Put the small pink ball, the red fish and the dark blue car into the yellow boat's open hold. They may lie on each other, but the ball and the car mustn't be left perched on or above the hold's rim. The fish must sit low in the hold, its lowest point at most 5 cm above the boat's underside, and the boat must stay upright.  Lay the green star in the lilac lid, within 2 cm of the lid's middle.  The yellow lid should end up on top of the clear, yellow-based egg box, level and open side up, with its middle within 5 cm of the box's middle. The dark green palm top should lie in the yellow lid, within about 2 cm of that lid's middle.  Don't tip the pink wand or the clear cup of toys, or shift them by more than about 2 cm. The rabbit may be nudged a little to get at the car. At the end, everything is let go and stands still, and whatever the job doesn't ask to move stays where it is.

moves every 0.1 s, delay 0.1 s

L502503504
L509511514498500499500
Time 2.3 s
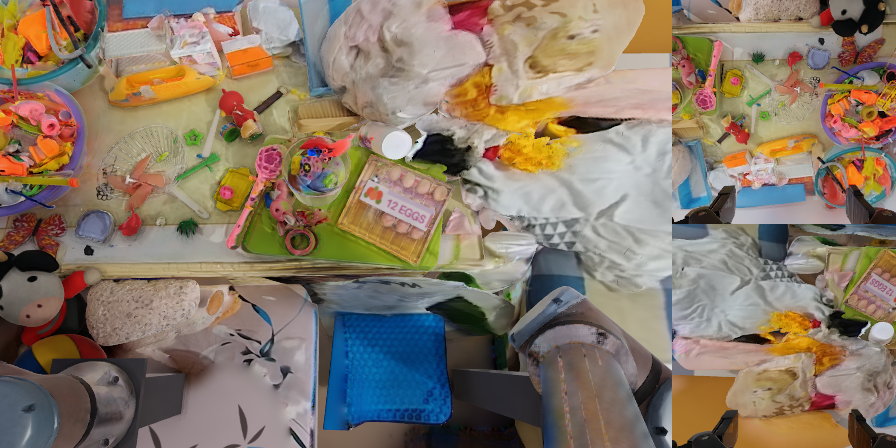C572 R623583327501587550400503498087 L386587326501589546400501501087

L519525529497500498500
L532544546494500497500
L545565561492500496500
L557588571490499495500
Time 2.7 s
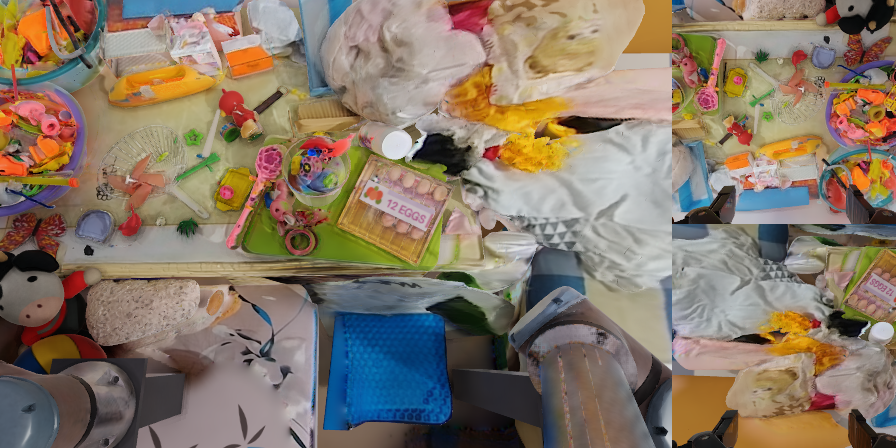C572 R623583327501587550400503498087 L391594334503590543400502501087

L547574557492499496500
L553592558490499495500
L558610556488499495500
L547592544490499496500
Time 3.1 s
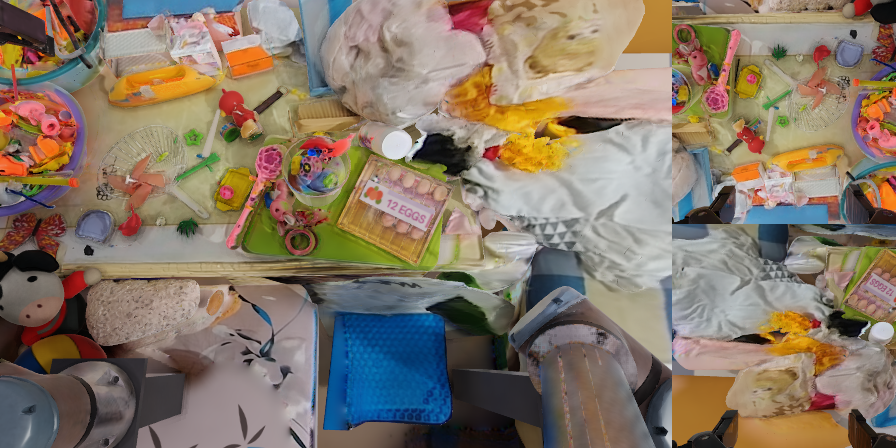C572 R623583327501587550400503498087 L403615349506593536400506500087

L552612542489499496500
L555630535487498496500
L544607525490498496500
L546625517488498496500
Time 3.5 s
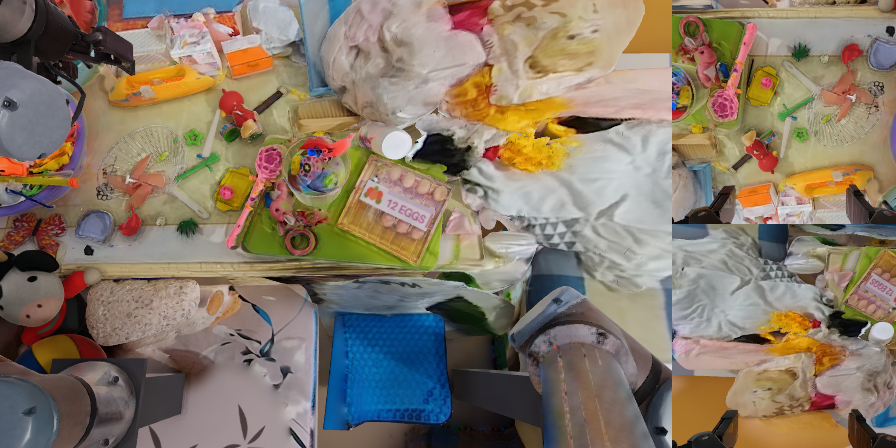C572 R623583327501587550400503498087 L414638358508596528400509498087

L545637506487498496500
L535611502489498497500
L535623492488498497500
L531626482488497498500
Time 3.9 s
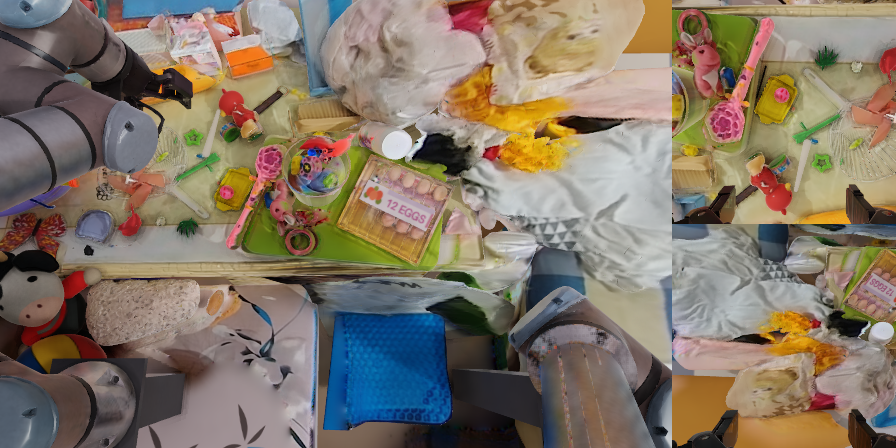C572 R623583327501587550400503498087 L426671362511598518401512495087

L524600483490498498500
L521603476490498498500
L517599470490498498500
L514596467490498499500
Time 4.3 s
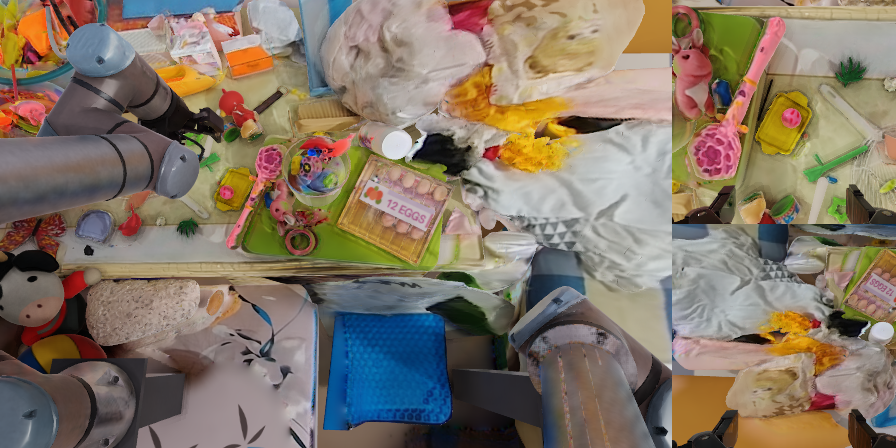C572 R623583327501587550400503498087 L431695358513599510401514493087

L510585467491498499500
L507565472493498499500
L504542481495498500500
L502524488
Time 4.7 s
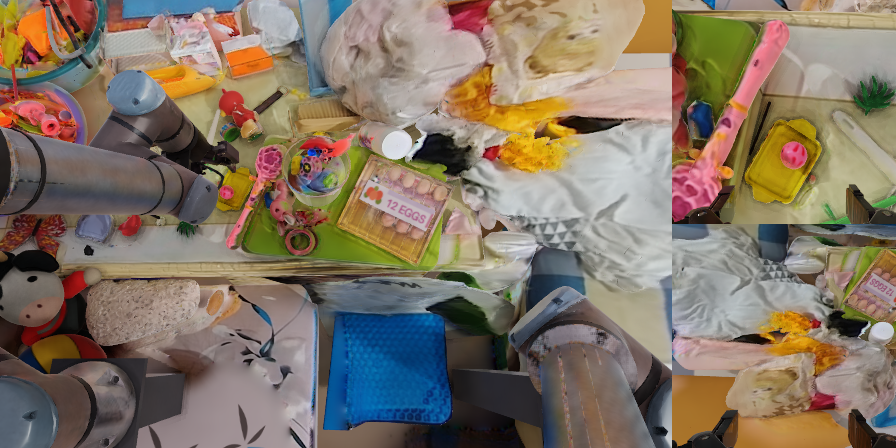C572 R623583327501587550400503498087 L434716350514599502402514490087

L501513494
L501506497
L501503499
hold
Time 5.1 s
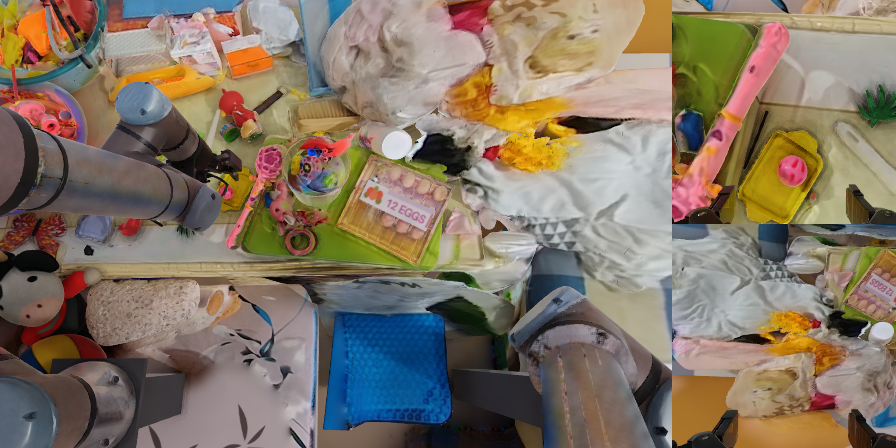C572 R623583327501587550400503498087 L434719348513599501402513489087

hold
hold
hold
hold
L500503500501501500463
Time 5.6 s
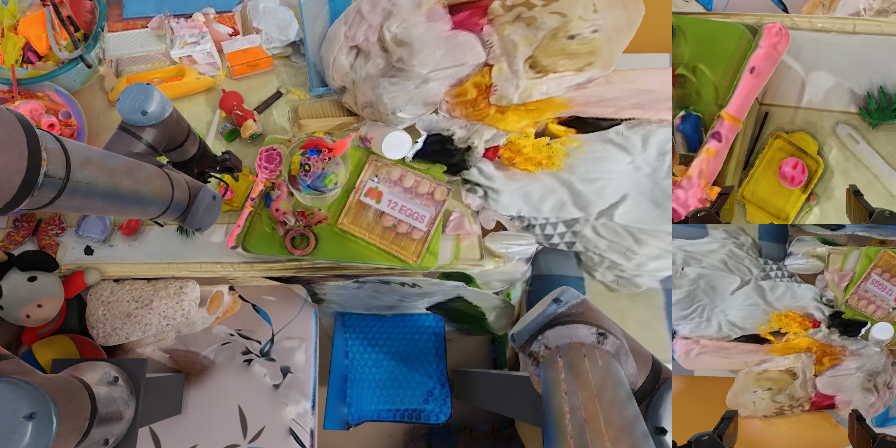C572 R623583327501587550400503498087 L434720348513599501402513489087

L500508500501501500463
L499512500501501500463
L498515499
L498516499500500500480
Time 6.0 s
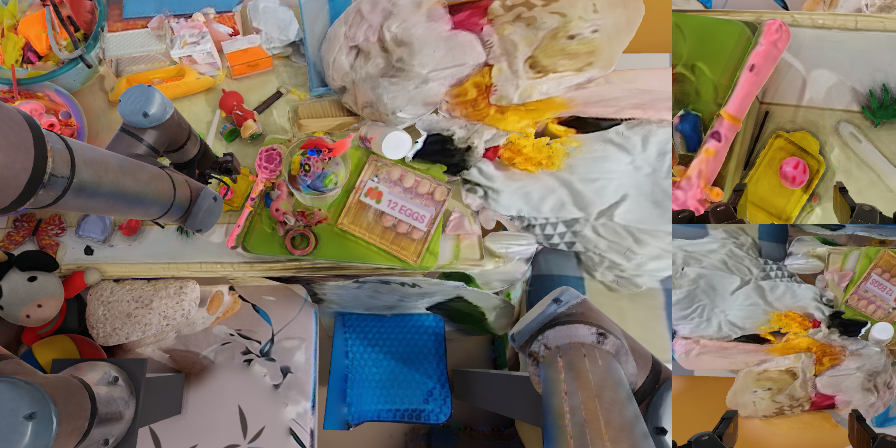C572 R623583327501587550400503498087 L435722348514599502402514489055

L498516499
L498514499
L499513500
L500512500
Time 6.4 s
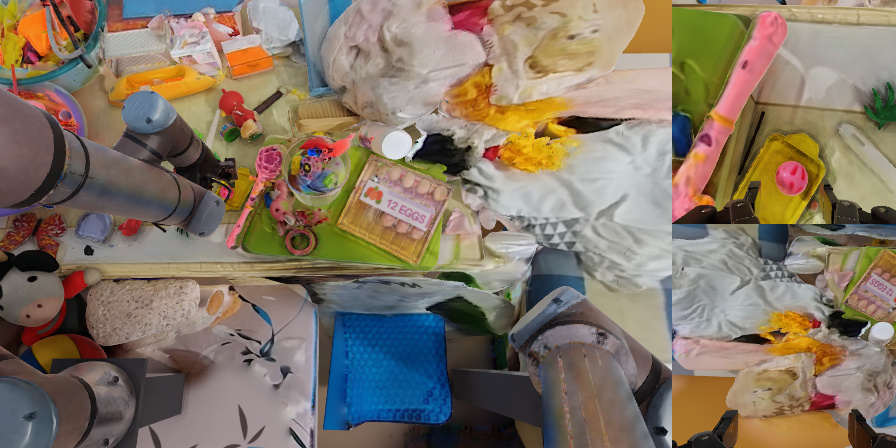C572 R623583327501587550400503498087 L434725348514599501402514489050

L500512500
L501511500
L501510500
L501509500
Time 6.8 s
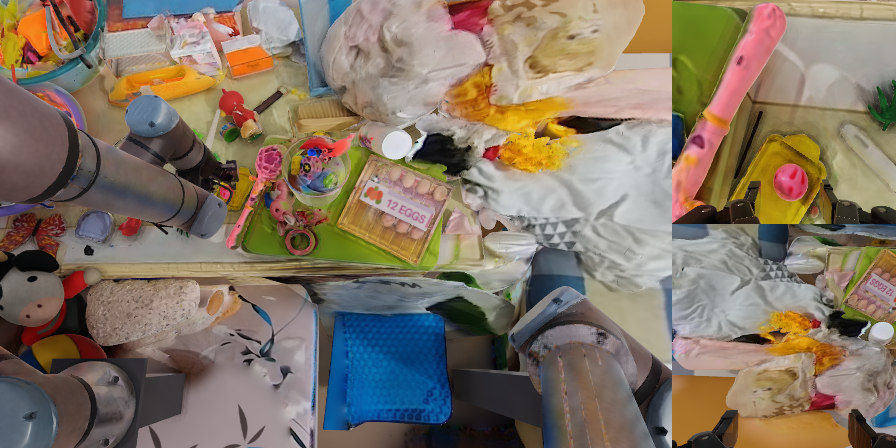C572 R623583327501587550400503498087 L434728348514599501402514489050

L501509500
L501508500
L501507500
L501506500
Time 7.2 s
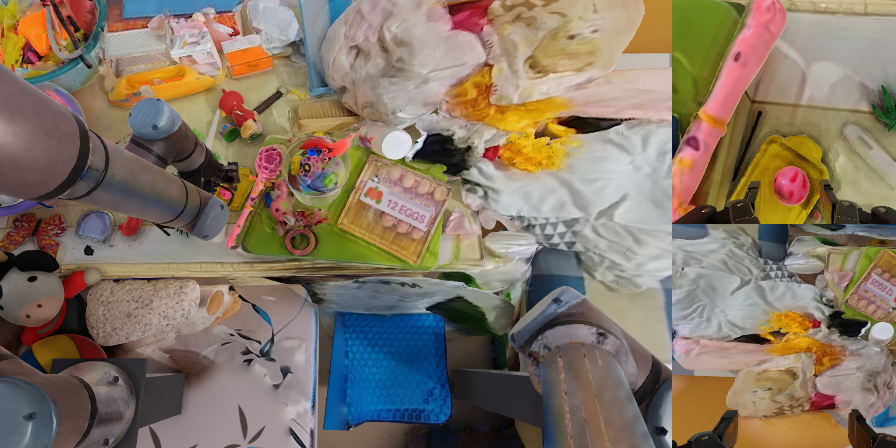C572 R623583327501587550400503498087 L435730348514599501402514489050

L500506500
L500505500
L500505500
L500504500
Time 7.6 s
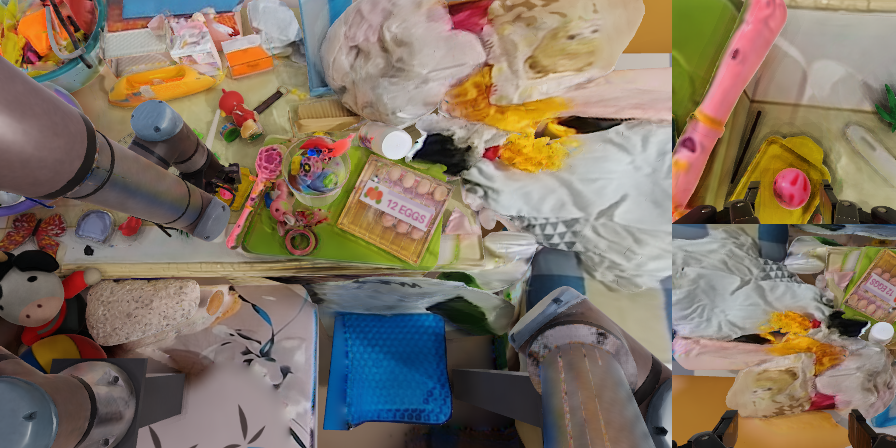C572 R623583327501587550400503498087 L435731348514599501402514489050

L500504500
L500504500
L501504500
L501504500
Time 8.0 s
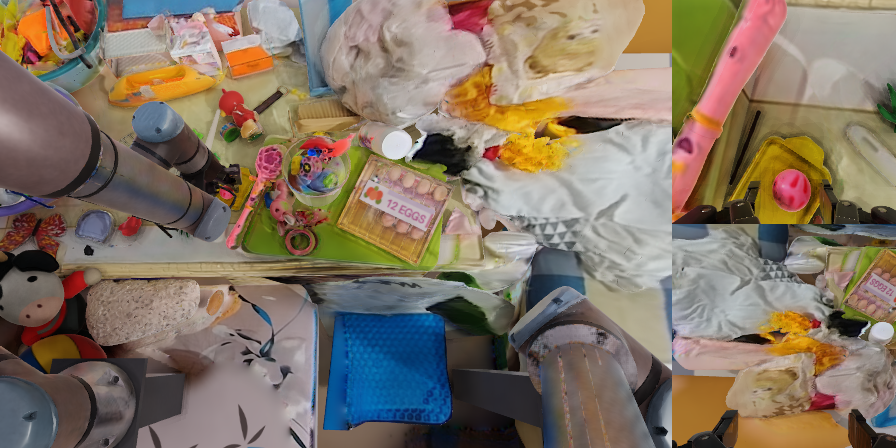C572 R623583327501587550400503498087 L435732348514599501402514489050

L501504500
L500504500
L500504500
L500504500
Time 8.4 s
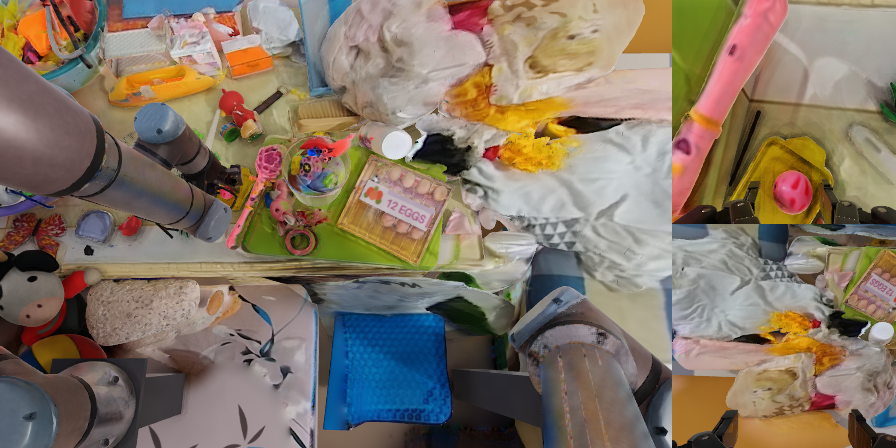C572 R623583327501587550400503498087 L435733348514599501402514489050

L500503500
hold
hold
hold
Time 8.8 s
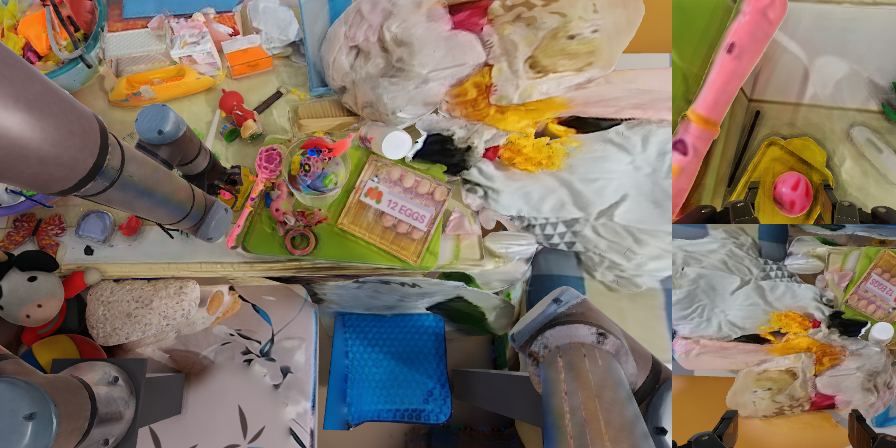C572 R623583327501587550400503498087 L435734348514599501402514489050

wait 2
L500500500500500500460
L500499500500500500460
L500499500500500500460
hold
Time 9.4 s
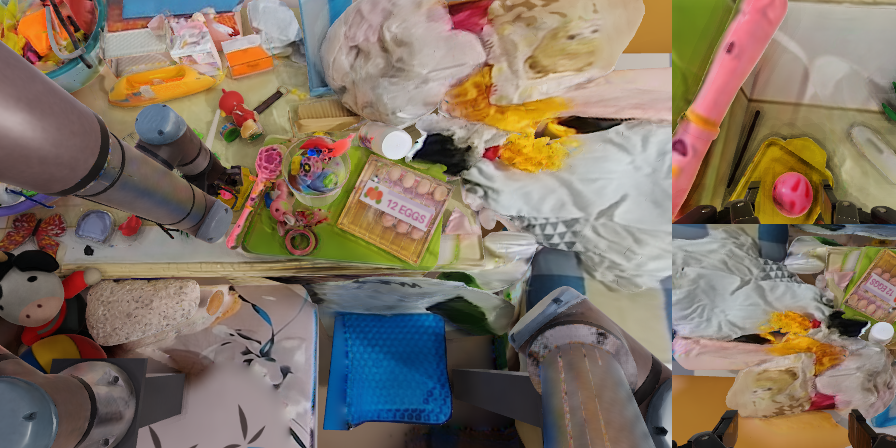C572 R623583327501587550400503498087 L435734348514599501402514489034

L500500500500500500466
L500500500500500500468
L500500500500500500468
L500500500500500500468
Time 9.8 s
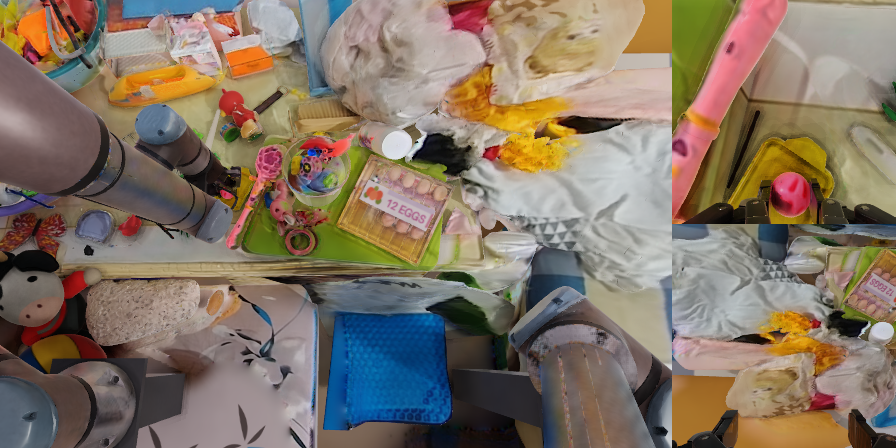C572 R623583327501587550400503498087 L435734348514599501402514489033

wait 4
L497482500
L495465499
L495466499
L495473499
L497484499
L498492500
